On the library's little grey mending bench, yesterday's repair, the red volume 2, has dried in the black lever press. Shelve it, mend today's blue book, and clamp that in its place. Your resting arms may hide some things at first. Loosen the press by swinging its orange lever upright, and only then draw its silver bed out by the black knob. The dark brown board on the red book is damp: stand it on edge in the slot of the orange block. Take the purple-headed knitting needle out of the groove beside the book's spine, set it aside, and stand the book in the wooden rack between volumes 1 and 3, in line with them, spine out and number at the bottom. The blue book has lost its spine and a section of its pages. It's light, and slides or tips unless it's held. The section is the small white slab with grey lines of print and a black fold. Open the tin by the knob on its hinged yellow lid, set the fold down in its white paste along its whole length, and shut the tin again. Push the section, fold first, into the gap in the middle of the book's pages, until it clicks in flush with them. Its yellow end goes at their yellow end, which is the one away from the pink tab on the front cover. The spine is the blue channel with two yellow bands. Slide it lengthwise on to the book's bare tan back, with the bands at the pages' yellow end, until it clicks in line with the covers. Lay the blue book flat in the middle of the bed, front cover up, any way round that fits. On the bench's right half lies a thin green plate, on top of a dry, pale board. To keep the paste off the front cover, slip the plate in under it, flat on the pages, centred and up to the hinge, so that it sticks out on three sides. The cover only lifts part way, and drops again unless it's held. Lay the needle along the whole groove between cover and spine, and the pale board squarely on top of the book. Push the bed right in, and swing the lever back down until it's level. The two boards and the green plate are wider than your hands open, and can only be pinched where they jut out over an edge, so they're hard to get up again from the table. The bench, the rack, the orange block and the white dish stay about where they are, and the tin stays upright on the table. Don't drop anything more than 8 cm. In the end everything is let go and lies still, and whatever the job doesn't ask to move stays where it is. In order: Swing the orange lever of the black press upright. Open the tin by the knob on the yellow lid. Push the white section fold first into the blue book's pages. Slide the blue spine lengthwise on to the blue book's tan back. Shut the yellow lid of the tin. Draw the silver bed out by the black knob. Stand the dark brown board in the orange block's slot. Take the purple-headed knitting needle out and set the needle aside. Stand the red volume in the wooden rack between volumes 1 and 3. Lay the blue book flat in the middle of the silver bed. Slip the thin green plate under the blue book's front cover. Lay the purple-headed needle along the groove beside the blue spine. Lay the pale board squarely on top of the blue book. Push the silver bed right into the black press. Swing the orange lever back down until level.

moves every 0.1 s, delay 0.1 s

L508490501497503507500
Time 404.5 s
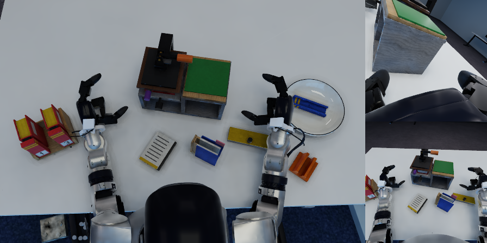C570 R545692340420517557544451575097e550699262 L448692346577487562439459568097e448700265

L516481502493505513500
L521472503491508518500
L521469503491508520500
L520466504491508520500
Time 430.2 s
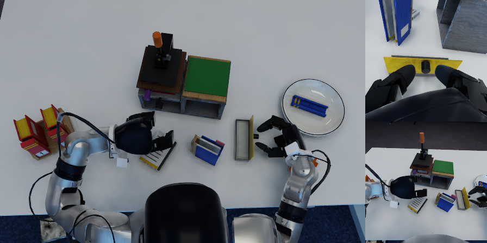C570 R550702311412543519513482598029e556698245 L480690315537575555590486459081e426682269

R517492495500500501505 L501520493494506512500
R509495497500500501505 L500518495494504509500
R504498499500501501505 L500516496494503507500
R502498500500501501505 L500514498495503506500
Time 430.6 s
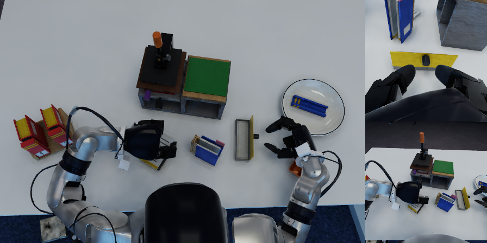C570 R555700310411543519513483598029e558696245 L482698311530583546587497450081e428680273

R502499500500501500505 L500512498496502505500
R501499500500500500505 L500507499497500503500
R501499500501500500505 L500505500497500501500
R501499500501500500505 L500505502497500501500
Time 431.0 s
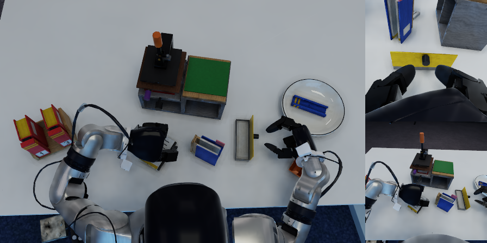C570 R555699310411542519513483598029e558696245 L482702310525587542585501447081e429680274

R501499500501500500505 L501507502497500501500
R501499500500501501505 L501508502497500501500
R501499500500501501505 L500506501
L499502501
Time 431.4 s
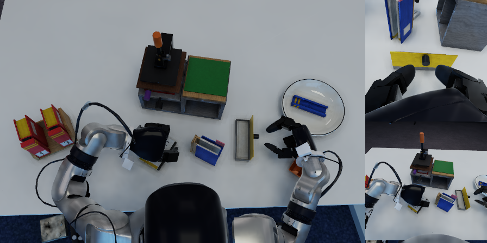C570 R555699310412542519513483598030e558696245 L483704310524589540584502446081e430680276

hold
hold
hold
hold
hold
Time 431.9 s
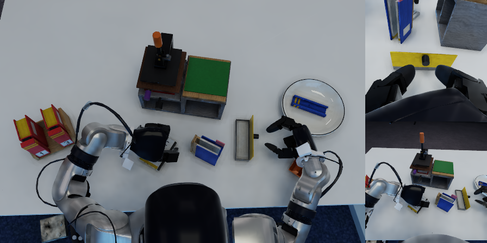C570 R555699310411542519513483598030e558696245 L482705310523589539584502446081e430680276

hold
hold
hold
hold
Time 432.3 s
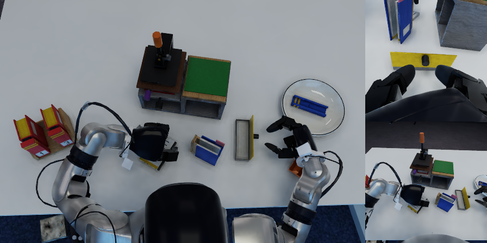C570 R555699310411542520514483598030e558696245 L482704311524589539584501446081e430681275

hold
L502506503
L504510505
L503513507
L502512506
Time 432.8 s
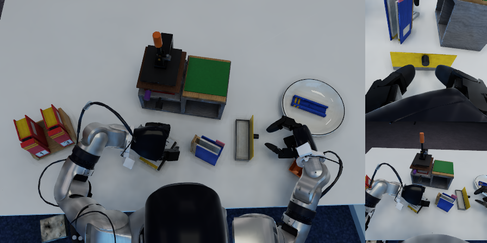C570 R555699310411542520514483598030e558696245 L483706311525589538584499446081e431681276

L501510505
L501509504
L502509504
L501506503
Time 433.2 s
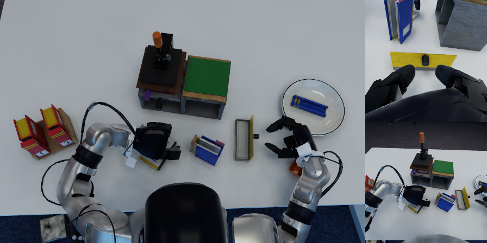C570 R555699310411542520514483598030e558696245 L484709313525589538584500446081e432682276

L501505503
L501505503
L501504503501500502460
L500502502501500502460e498495502
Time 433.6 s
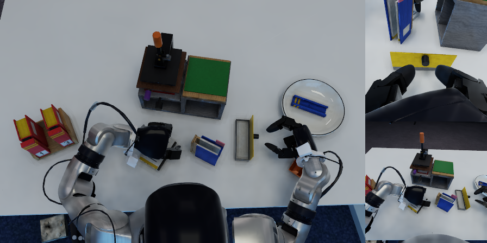C570 R555699310411542520514483598030e558696245 L484711313525589538585499447078e432683277

L500500502501500501460e497495502
L501500500501501501460
L501501500501500501460
L500500500501500501460
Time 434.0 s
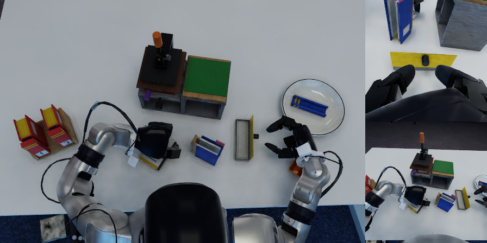C570 R555699310411542520514483598030e558696245 L484711314524589538585500447064e432682277

hold
hold
hold
hold
L500497500
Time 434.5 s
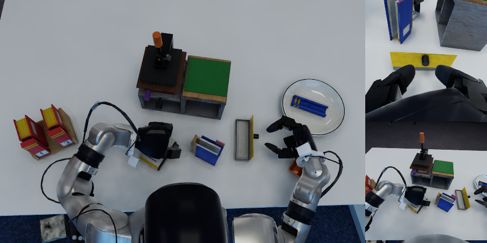C570 R555699310411542520514483598030e558696245 L484711314524589539585501447064e432682277

L500494500
L500488500
L500483501
L500478501
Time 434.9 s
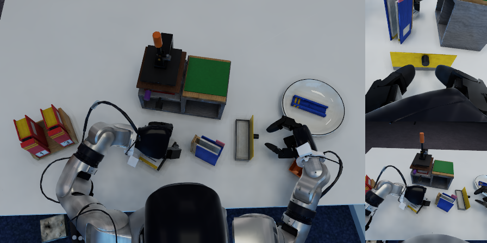C570 R555699310411542520514483598030e558696245 L484710313523589538585501447064e432681277

L500476501
L497475499496498493490
L494476498492494487490
L492478497488491483490
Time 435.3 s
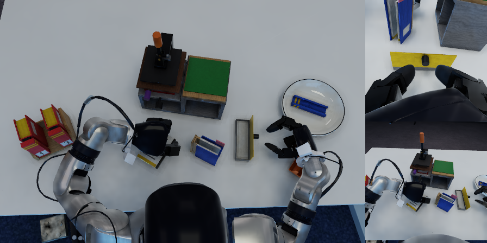C570 R555699310411542520514483598030e558696245 L484702313526589537585497448064e431679278

L493479497487491482490
R495487499504496494500 L495478498486491483490
R489474499508493487500 L496477498485491483490
R484468499510490483500 L497477498484491484490
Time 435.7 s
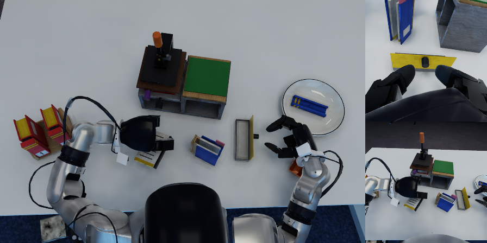C570 R554697310412544519511479597030e559696245 L481696312540588527587473460064e428678274

R482469499511490482500 L497477498483491484490
R482472499511490482500 L499477498482492485490
R482473500512490481500 L500478497481492485490
R482475500512490481500 L501479498481492485490
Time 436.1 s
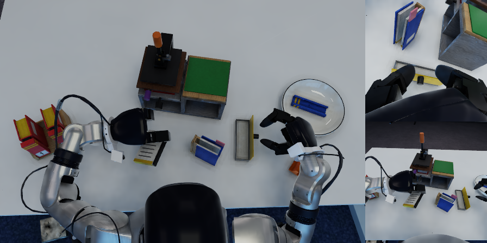C570 R549686309420558516493465593030e562694246 L481688311553584515584451476064e425677272

R482478500511489481500 L502479498481492485490
R483480500511489482500 L503478497481493486490
R484481500511490482500 L504479497481493487490
R484483500512490482500 L505479498481493487490
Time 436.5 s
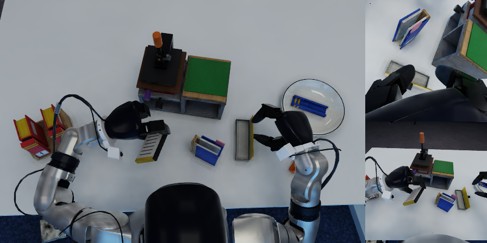C570 R543678309432571517473454585030e565691249 L481681310566575503575434497064e423675270

R484484500512490482500 L505480499481493487490
R485485500512490482500 L505481499481493487490
R486485501512491482500 L506482499481493488490
R487486501513491483500 L507482500480492488490
